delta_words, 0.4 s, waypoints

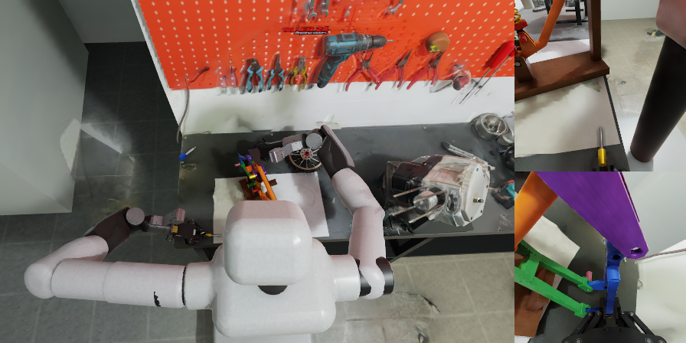R -17 1055 647, -90 43 3, -28 -63 72, 9. L -188 1141 346, 83 55 -1, -2 1 -100, 10. Camera 1152, 1 88 47, 100 -1 0

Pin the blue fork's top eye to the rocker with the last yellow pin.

R right 0 close 9 L right 15 up 54 away 33 tipaway 4 ccw 3 close 10
